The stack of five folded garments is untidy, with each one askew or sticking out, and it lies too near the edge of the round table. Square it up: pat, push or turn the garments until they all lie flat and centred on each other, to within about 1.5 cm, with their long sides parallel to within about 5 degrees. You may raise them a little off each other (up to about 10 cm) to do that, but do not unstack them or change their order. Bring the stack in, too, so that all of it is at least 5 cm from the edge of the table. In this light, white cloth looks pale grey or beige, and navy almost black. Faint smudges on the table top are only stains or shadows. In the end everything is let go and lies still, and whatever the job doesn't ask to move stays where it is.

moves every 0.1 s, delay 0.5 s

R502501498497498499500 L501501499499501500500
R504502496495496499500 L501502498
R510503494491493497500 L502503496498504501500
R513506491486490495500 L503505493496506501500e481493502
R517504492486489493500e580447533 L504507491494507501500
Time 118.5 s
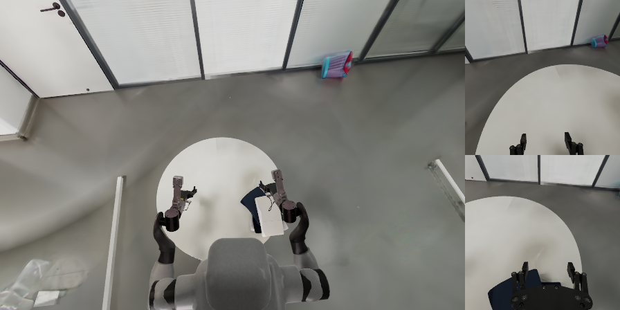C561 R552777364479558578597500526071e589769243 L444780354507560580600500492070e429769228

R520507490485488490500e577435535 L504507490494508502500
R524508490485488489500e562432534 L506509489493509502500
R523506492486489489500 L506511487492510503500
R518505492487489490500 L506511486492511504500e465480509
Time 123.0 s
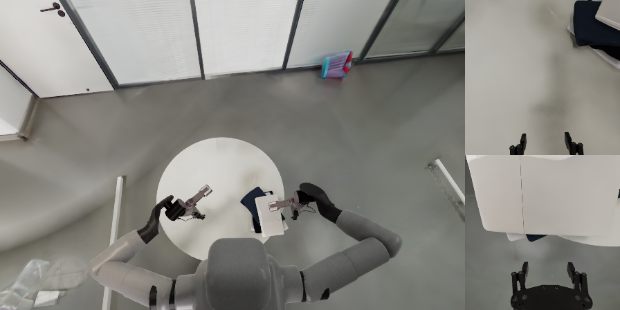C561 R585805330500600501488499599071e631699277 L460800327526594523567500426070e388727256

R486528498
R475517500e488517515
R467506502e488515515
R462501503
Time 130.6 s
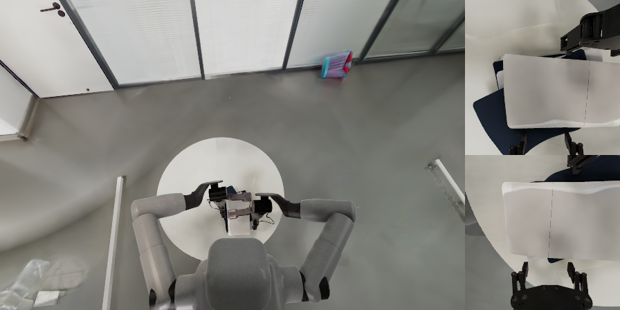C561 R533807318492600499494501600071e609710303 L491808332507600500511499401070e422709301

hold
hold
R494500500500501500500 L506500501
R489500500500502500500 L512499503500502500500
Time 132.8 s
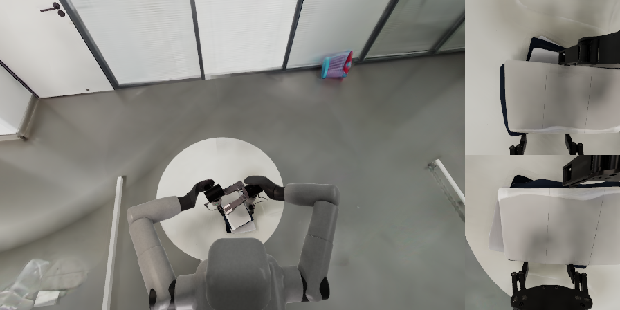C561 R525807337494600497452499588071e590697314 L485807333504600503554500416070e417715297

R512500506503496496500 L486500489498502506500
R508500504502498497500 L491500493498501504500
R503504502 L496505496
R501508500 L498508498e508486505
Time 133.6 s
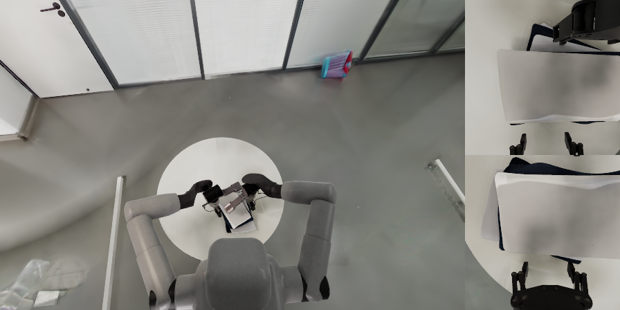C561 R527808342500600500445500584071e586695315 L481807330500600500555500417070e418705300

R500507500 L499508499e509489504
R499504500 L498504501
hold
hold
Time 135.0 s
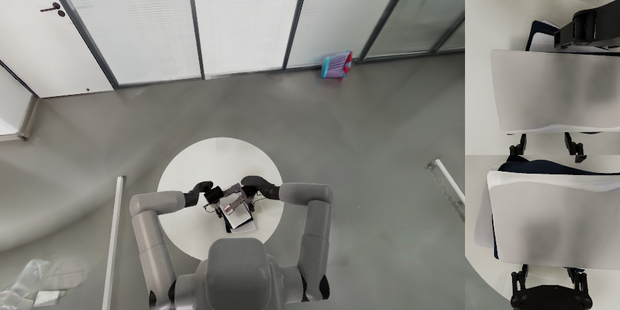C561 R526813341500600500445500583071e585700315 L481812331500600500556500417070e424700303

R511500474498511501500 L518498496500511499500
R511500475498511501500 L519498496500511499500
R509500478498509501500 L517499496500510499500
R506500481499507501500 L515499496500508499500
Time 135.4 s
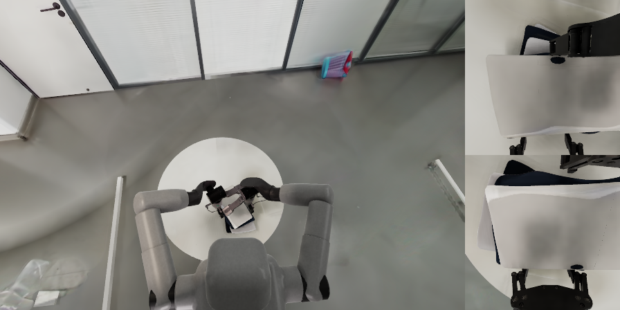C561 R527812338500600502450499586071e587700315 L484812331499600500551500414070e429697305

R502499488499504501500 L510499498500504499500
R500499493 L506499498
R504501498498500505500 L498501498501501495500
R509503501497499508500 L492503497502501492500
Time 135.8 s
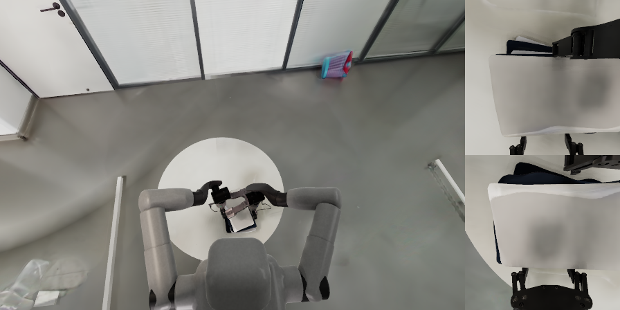C561 R532812331501600501464499593071e594701312 L490811330499600500537501407070e433696306

R509503501497500505500 L491502496501500494500
R508506503498501505500 L494506497501499494500
R503508504498500508500 L500508499502499492500
R505509504497501508500 L498510497501499492500e477516492
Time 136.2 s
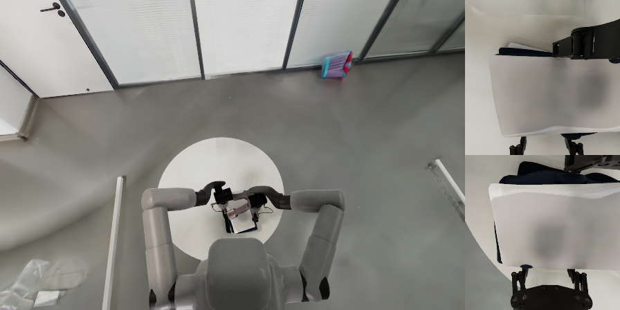C561 R534812328500600501469499595071e597702311 L491811330499600500532501405070e436696306

R505508503497500507500 L498508496501499493500e478517492
R504505502499500503500 L500505496500499496500
R503505501499501504500 L501505497501500495500
R500506501497501507500 L503506498502500492500
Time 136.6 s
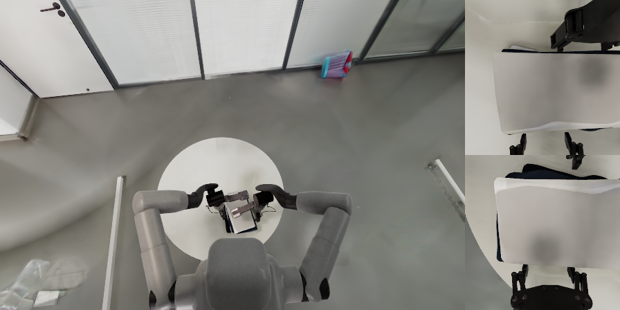C561 R535814329489599496467500594071e603702307 L490813330511599505532501405070e427696304

R502507502497501508500 L500508496502500491500
R502505502498501506500e507509493 L499506496501500495500e485513491
R502502501e505506495 L498503496e491510494
L501500497
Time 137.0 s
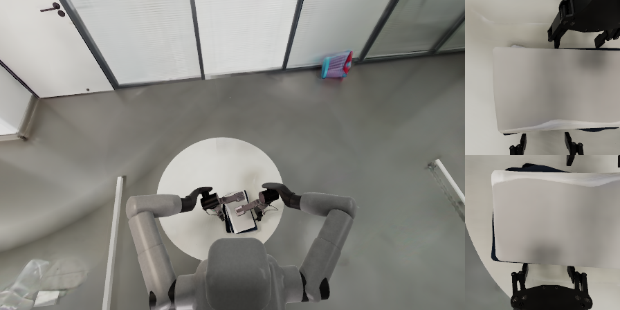C561 R536816330481598493466500594071e606705305 L490815329519598507533500405070e420701301

hold
hold
hold
R497500495500503499500 L506501500499502500500
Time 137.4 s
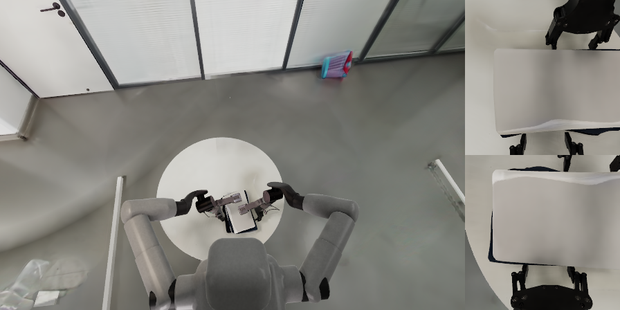C561 R536818330472596490466500594071e609707303 L490818329527596510532501405070e416704298

R493500491500505499500 L512501501499504499500
R489499490500502501500 L513499503501503499500
R490499494499500503500 L511499503501501498500
R493498497498500508500 L508498504502500492500
R493498498496500513500 L507496505504501486500
R494498502497503509500 L503496509503502490500
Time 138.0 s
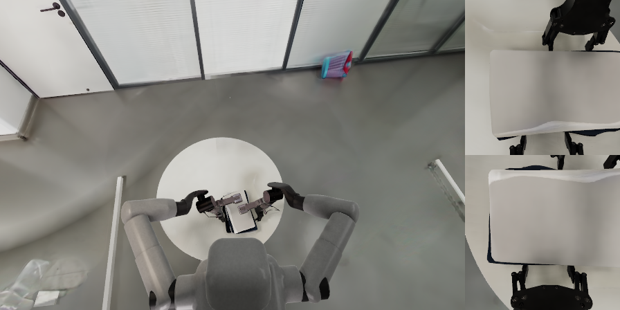C561 R536818329472596491470500595071e609708303 L491818328528596508531499405070e416705298

R494497505499505503500 L500497514501504497500e497503498
R492497507501505501500 L500497519501505500500e503502502
R493497507501505501500 L500498518501505499500
R494498503500503501500 L501498511501503499500
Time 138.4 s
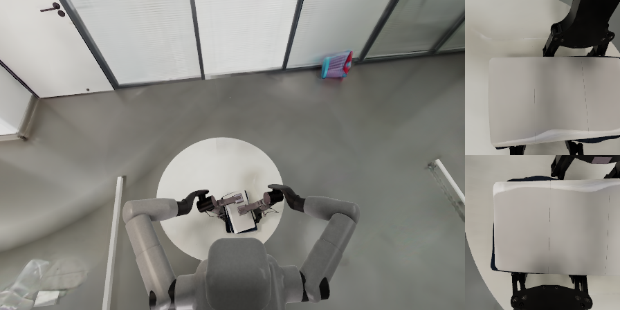C561 R533818328466593490471500596071e610709302 L494818329534594510529499404070e416706299

R495497501 L501498506
R503498502501501495500 L492498501499502506500
R509499502502501490500 L485499500499503511500
R509498502502501489500 L483499501499503511500
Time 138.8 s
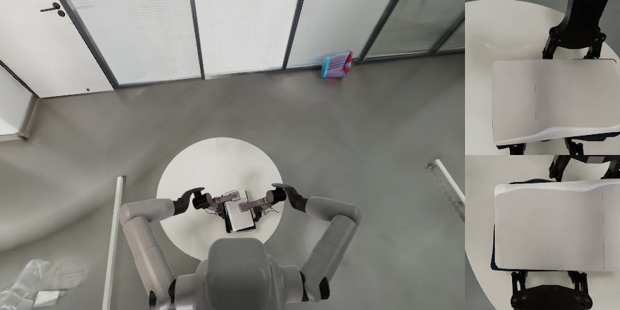C561 R533818330461592491478500597071e612710300 L493817333539592508523499403070e414707297

R505499500501500493500 L490500501499502507500
R502504500501499494500 L494504502500501507500e505504502
R502508499501499493500 L496508501500500507500e507508503
R501508499501499493500e492506506 L499508499499500506500
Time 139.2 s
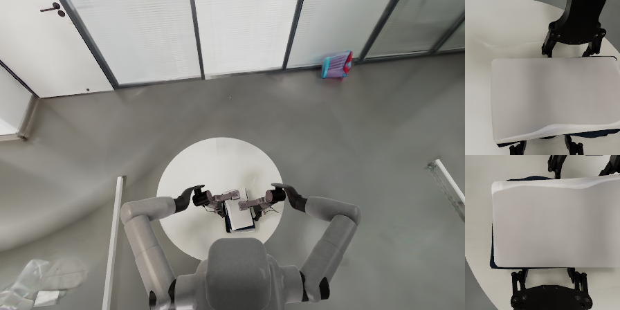C561 R533818331463593492481501598071e611710301 L492817335537593507520499402070e415706298

R502508499501500494500e493506505 L498507500499500506500
R500507499501500495500 L498507500499500506500
R499507499501500495500 L498508499499500505500
R499508499500500495500 L500508500499500505500
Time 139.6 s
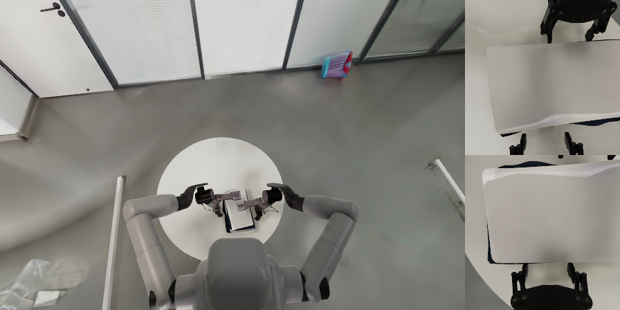C561 R536818332475597495482500598071e609708303 L487818335524597504517500402070e418704300

R500505499500499497500 L499506500500500503500
R500502499 L500503500
hold
hold
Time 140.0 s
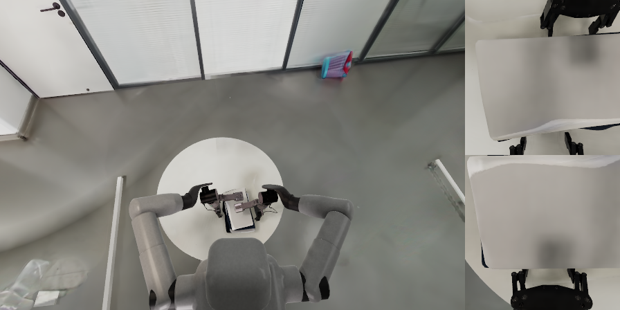C561 R537822332484599497482500598071e606710305 L486821335516599503517500402070e423706302

hold
R494500497 L505501499500499500500
R488500495 L510501498
R486499494 L512499499
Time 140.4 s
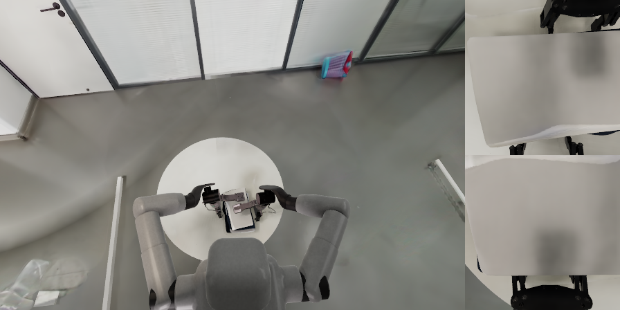C561 R537823332488599498481500598071e604711306 L486822335512599502518500402070e425706303

R487497496 L511497501
R493496495500504500500 L509496506500504501500
R496495493500509501500 L508496510500510500500
R497496491499511502500 L510496513500513499500
R497498490499511502500 L512496514501512499500
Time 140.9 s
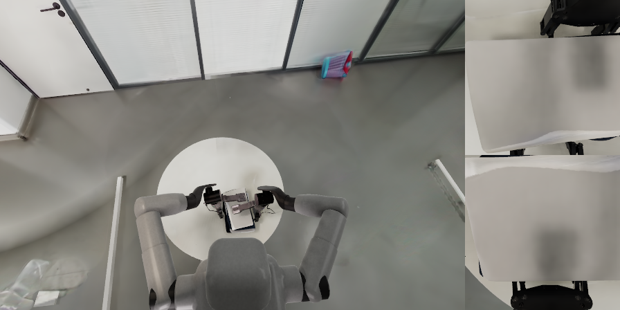C561 R535823331488599498481500598071e603711307 L488823334512599502518500402070e426707303

R497499493499507501500 L510497509501507499500e507502502
R497500495 L507497504e499505500
R497500497 L505498501
R500500497 L501498501
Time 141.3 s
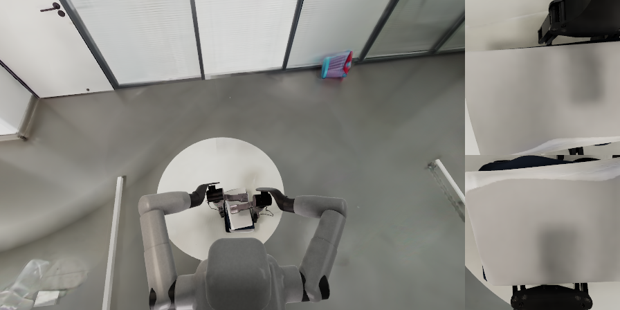C561 R534822330489599499490500599071e603713306 L490823336511599500510499400070e430706305

R503500496 L498498501
R506501496 L496499501
R508501498 L494500501
R509501500 L492500501
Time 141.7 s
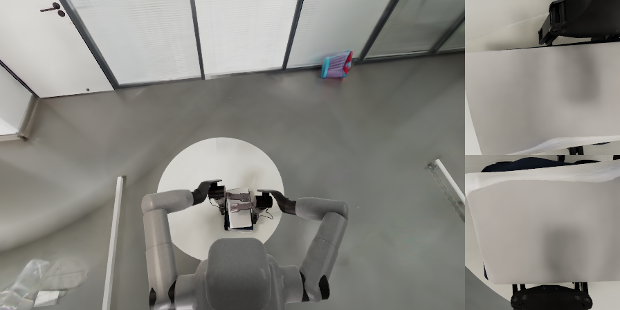C561 R534822328489599500498500600071e605715304 L492822338511599500501499400070e433706306

R508500500 L492500501
R505500500 L496500501e494504498
Le496504498
hold
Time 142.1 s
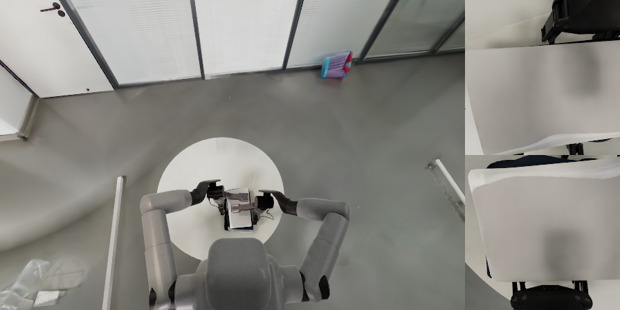C561 R535822327488599499498501600071e606714304 L491822339512599500501499400070e431706305

hold
hold
hold
hold
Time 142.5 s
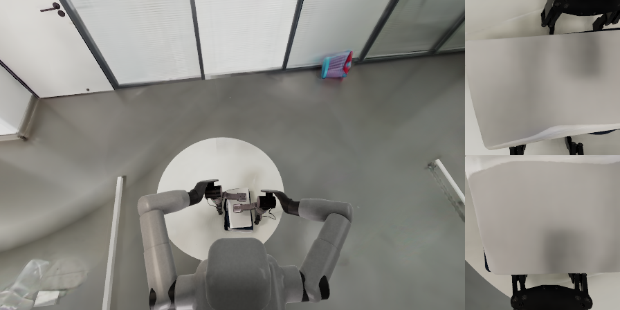C561 R538822328488599499498501600071e607714303 L488822339512599500501500400070e429706305

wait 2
R503500497500505500500 L498489501500495500500
R506499494500510500500 L496478502500490500500
R509499489500514501500 L497468505501486500500
R509499486500517501500 L498463505501484500500
R507500488500511500500 L500475503501490499500
R504499487500511501500 L502481505501489499500
R505498484500516501500 L502481506500484500500
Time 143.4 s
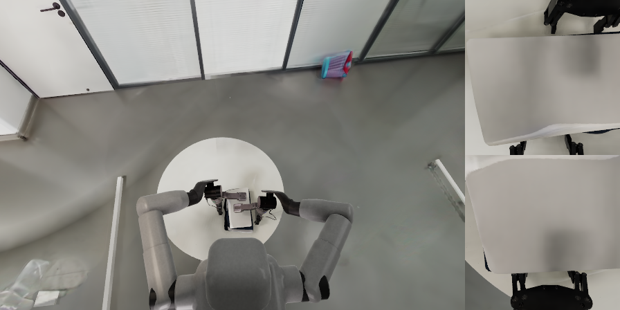C561 R538822327488599500500500600071e608714302 L488821338512599499504499400070e428707304

R506499479499519501500e513510480 L508482512500482500500
R504499477499519501500e511508482 L511488515500482500500
R501499478500518501500 L515493519501482499500e514505506
R499499477500518501500 L517495520501482499500e519501508
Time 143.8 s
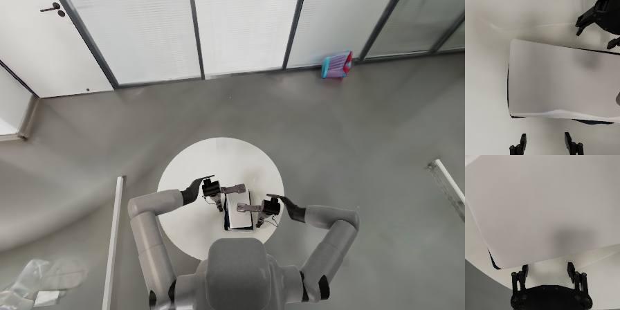C561 R542822323488599503522499598071e615718295 L487809340512599503525500403070e422703302

R496499477500518501500 L517496526501482501500
R493499477500518501500 L518498526501482501500
R490499478499518501500 L521500525501482500500
R488499479499518501500e495511499 L521501525500482500500e535495509
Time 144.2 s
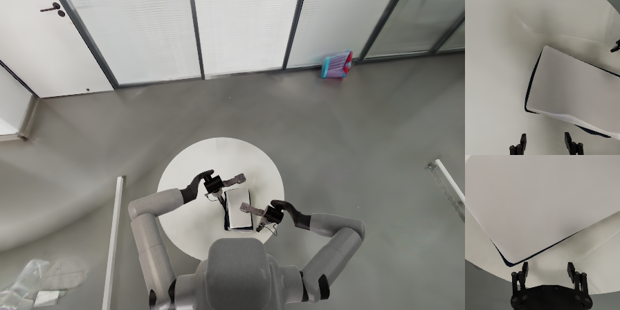C561 R544821317488599506544500590071e619721289 L488803344510599505547500411070e421707301

R483498482500517501500 L520500526501482500500e537493508
R481499482500517500500 L516499528502482502500
R479499484500517501500 L515499523501481501500
R478498487500517501500 L516500519501481500500
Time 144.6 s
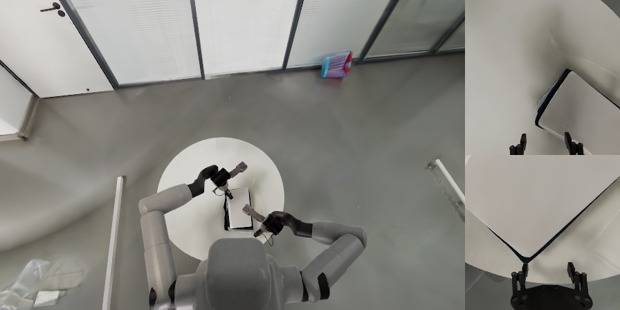C561 R543820308489599511569500573071e621727283 L496801354508599508571500430070e431709305

R477498490500518501500 L513502515501482500500
R475498492500518501500 L510504512501482500500e519523496
R476498495500518501500e474503527 L506507506500481501500e512528495
R477499498500517501500e471486542 L508511499499481499500
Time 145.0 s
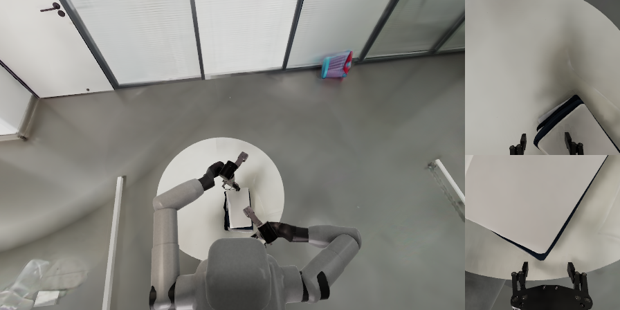C561 R539820302492599514584499554071e619731283 L503801362507599509585499448070e443708308

R488498505501509500500 L506507497499489499500
R490498506502506500500 L503508498500491499500
R491500504501509499500e481491521 L502511500500490500500e505520494
R489499503500509499500e479490522 L502512498500491500500e507522493
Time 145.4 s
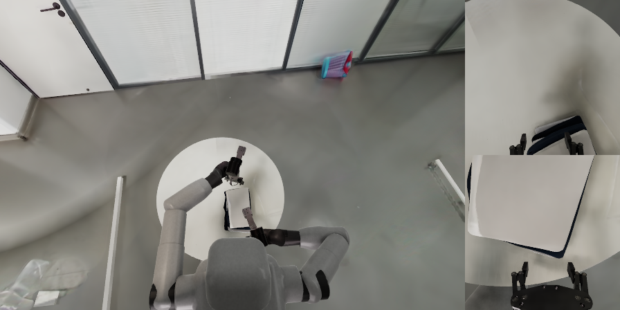C561 R530819297496599516597500526071e611739286 L507802370502599513597501476070e452714308

R491498506501507500500 L506511495499492498500
R494499503501503500500 L504506498500495499500
R496500500500503500500e490492511 L502504499500496500500
R496500501500504500500e488491512 L501505500500495501500e507513494
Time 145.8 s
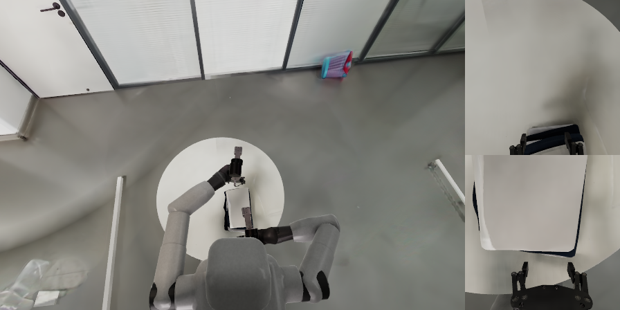C561 R525818298498598517599501511071e604736296 L509805369501599512600500492070e455719306

R495499504501504499500 L502507499500495500500e508515493
R494500502500505499500 L506509495499495498500
R495500500 L503505498500497500500
R497500500e495494506 L501502500
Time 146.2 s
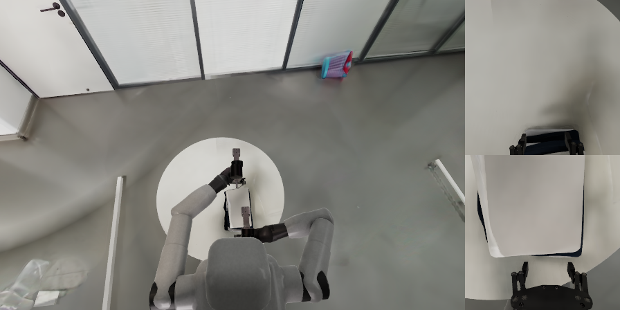C561 R522818298500598517600500500071e597733301 L509809369500599512600499503070e457726304

Re497493506
R500500502
hold
hold
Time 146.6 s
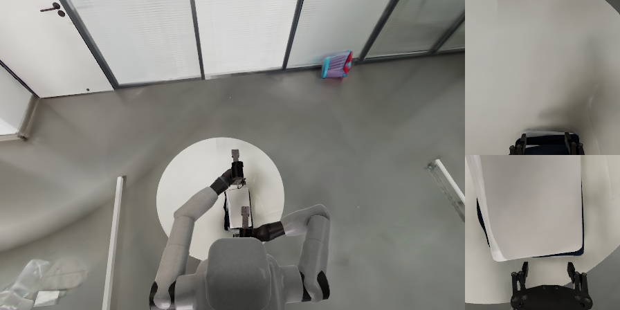C561 R520818299501598518600500494071e594732304 L510811369499599512600500510070e459729303

hold
hold
hold
R499500505 L501499492
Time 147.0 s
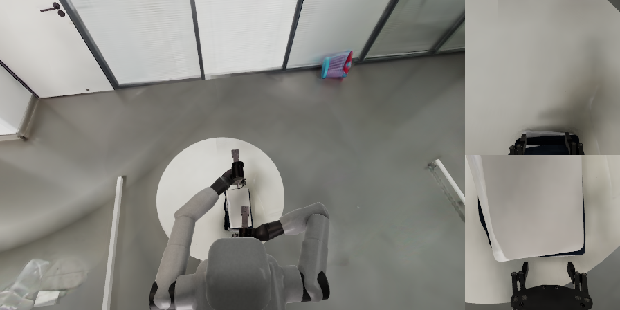C561 R520818299501598518600500493071e592730306 L510812369499599512599500510070e459730302

R499500509 L502499485
R499500509 L502500487
R499499508 L502501491499502499500
R499499508500501501500e499492504 L502500492
R499499509e499492505 L502500494
R501500509 L502500496
R500500506 L501501498e500505497
R500500507 L501501498e501505497
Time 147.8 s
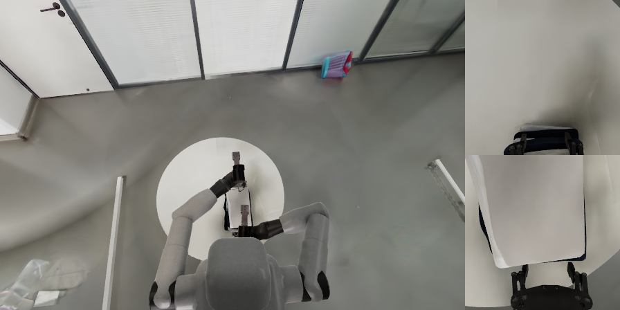C561 R520818301502599517600499494071e592730306 L511811365499599513600500510070e456731302

R500500506 L502501497
R500499506 L502500498
R500499503 L501500502
R500499500 L500500506
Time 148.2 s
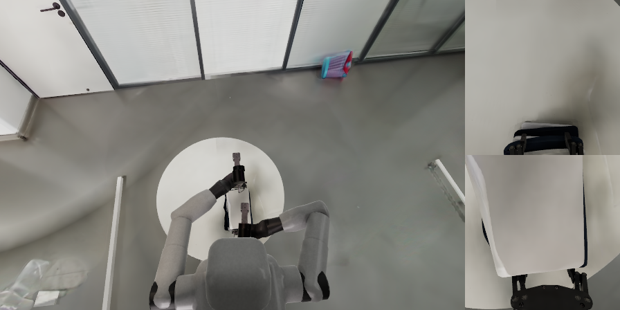C561 R519818303501599516600500493071e592728307 L511811364499599513600500509070e455732302

R499499497 L500499508
R499499494 L498499509
R499500493 L498499507
R499500495 L498499504
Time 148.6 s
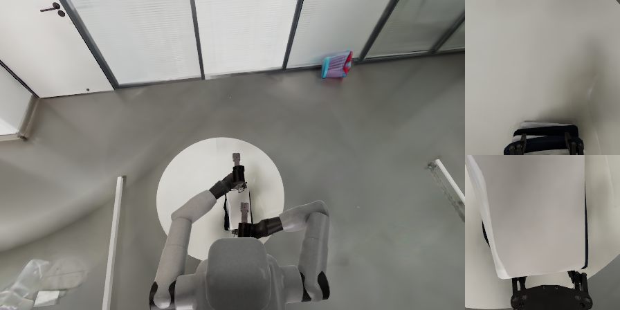C561 R519818303501599516600500493071e592728307 L511812363499599512600500509070e455733301

R500500498 L499499502
hold
hold
hold
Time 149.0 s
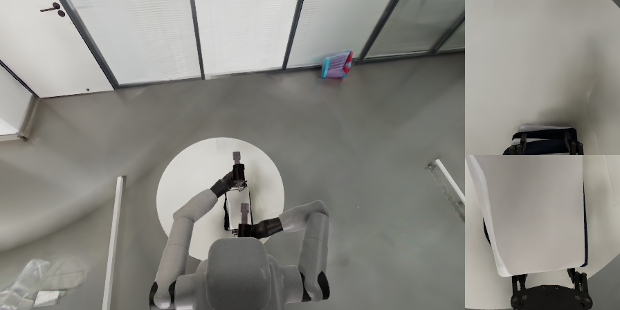C561 R519818303501598517600500492071e592728307 L511812365500599512600499509070e457732302

hold
hold
hold
R500502500504501499500 L502501496500502500500
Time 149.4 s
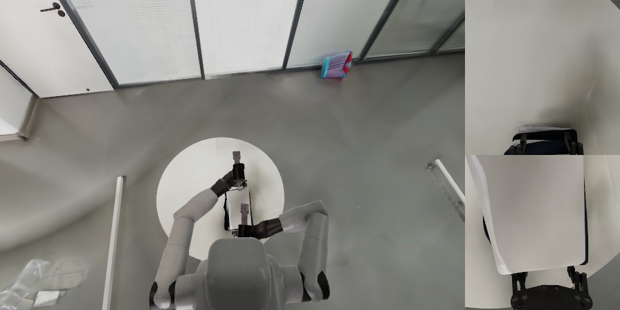C561 R519818302501598517600500492071e591728307 L511812366499599512600500509070e458731302

R499504501508501499500 L505501492500504500500
R498503496505500499500 L504501493500503500500
R500502500e493493506 L501501495
R500500505e496489506 L499501496
R500499509 L499501496
R500500508 L499501497
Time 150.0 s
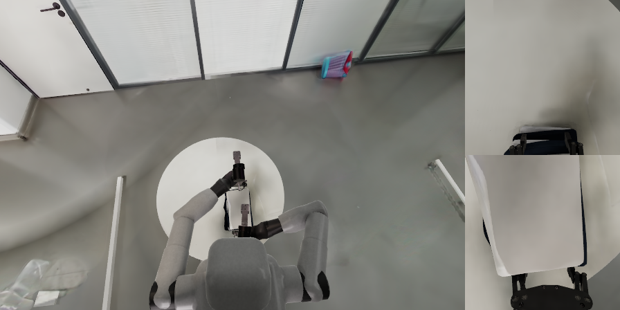C561 R519818303502598522600500491071e591728307 L512811365500599512600500507070e457732302

R501500509 L499502497
R501500510 L500502498
R501499511 L500501498
R501499510
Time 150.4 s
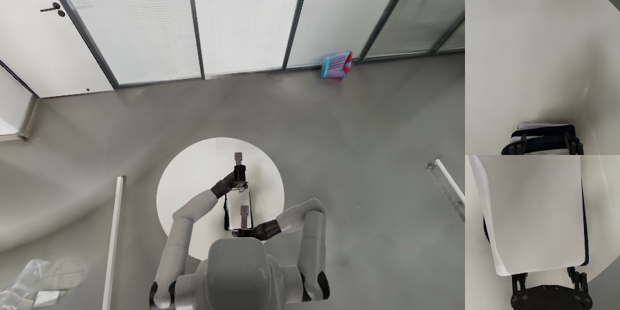C561 R519819303502597524600500492071e588727309 L513811364500599512600500505070e456732301

R501499510
R501500508
R501500508
R501500508
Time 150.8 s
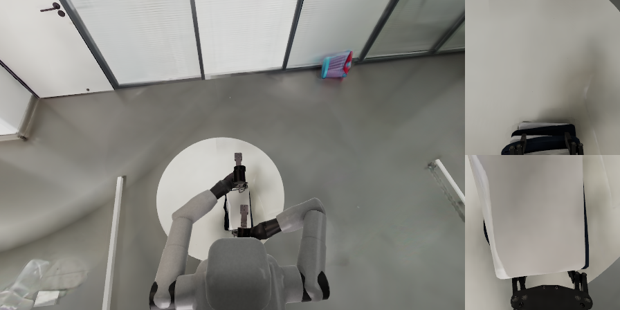C561 R519819303502597523600500493071e588727309 L512811363500599512600500505070e456733301

R501500508
R501499508
R501499508
R501500508
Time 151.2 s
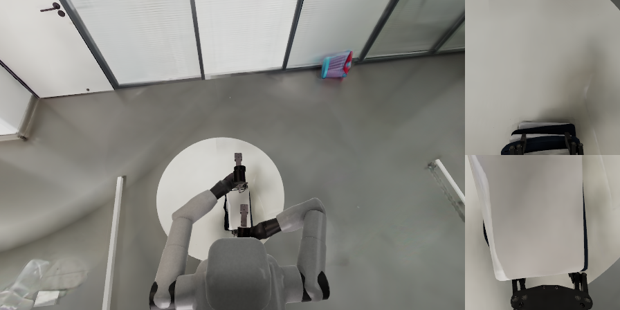C561 R519819304502597523600500493071e588727309 L512811363500599512600500505070e456733301

R501500508
R502499506
R502499506
R502499506
